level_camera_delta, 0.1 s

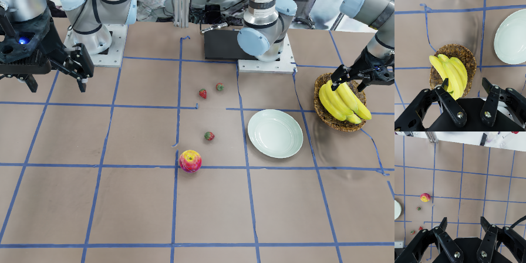R -251 424 329, -5 100 -5, -99 -5 -10, 88. L 551 656 555, 2 100 0, -100 2 1, 87. Camera 802, 6 87 49, 100 -6 0

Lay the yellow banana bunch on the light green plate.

R500500500 L521496543505480493501
